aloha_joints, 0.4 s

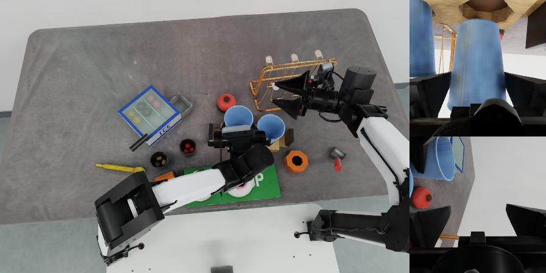R joints -7 85 53 -5 -71 56, 353 -181 220, 38 91 -18, 9 16 98, 82. L joints -67 113 69 8 -54 -36, 319 -83 113, 92 -11 -38, 9 99 -7, 75. Camera 35 33 796, 35 -2 -94, -8 -100 -1
[-1.164, 1.972, 1.207, 0.132, -0.948, -0.624, 0.85, -0.122, 1.476, 0.928, -0.084, -1.237, 0.978, 0.94]

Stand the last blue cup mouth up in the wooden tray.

[-1.178, 1.981, 1.217, 0.091, -0.991, -0.603, 0.66, -0.122, 1.476, 0.928, -0.084, -1.237, 0.978, 0.95]
